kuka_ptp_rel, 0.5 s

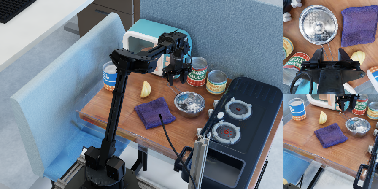R joints 0 26 -12 4 75 -50, 398 -1 91, 0 0 -100, -74 68 0, 36. Camera -477 -384 900, 64 37 -68, 51 -86 1

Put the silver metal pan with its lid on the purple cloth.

PTP_REL {A1 0.46, A2 6.38, A3 -2.45, A4 0.38, A5 -3.57, A6 -12.15}
GRIP(39.6)
